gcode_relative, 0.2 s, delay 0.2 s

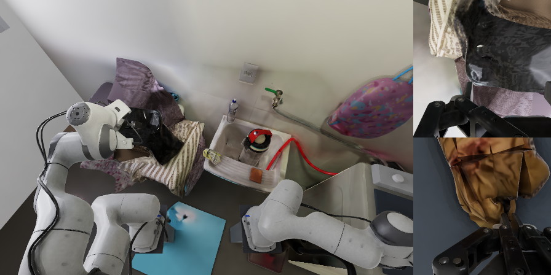R -53 -1069 188, 0 1 -100, 100 8 0, 9. L 349 352 381, 46 -2 -89, 0 100 -2, 87. Camera -134 11 1106, 51 -2 -86, 0 -100 3

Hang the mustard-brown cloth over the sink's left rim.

T1 G91 G1 X-0.1 Y0.5 Z19.5 A0.0 B0.0 C0.0 S0.4
